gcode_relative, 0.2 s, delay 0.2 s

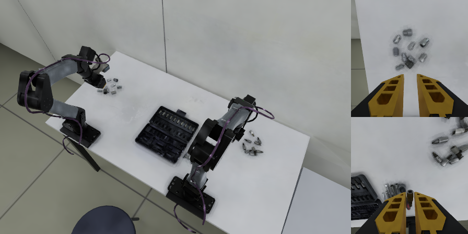R 286 -337 96, 1 3 -100, -16 -99 -3, 11. L 235 361 87, 34 0 -94, 0 -100 0, 19. Camera -239 -376 1035, 45 27 -85, 51 -86 0

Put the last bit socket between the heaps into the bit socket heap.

T1 G91 G1 X7.6 Y-52.1 Z-1.7 A-0.2 B0.4 C-11.7 S0.0
T2 G91 G1 X0.1 Y-0.3 Z0.0 A0.0 B0.0 C0.0 S18.1
